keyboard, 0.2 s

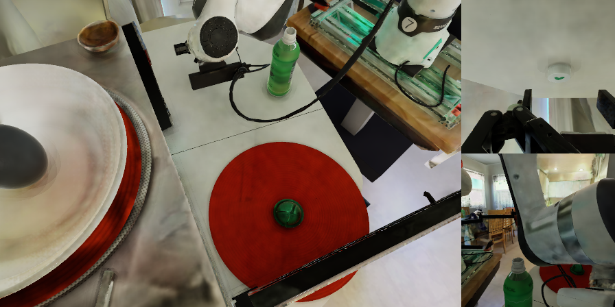R -95 640 650, -22 72 66, -95 0 -31, 67. Camera 696, 0 90 43, 100 0 0

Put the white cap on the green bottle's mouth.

> a2 f13 w9 x6
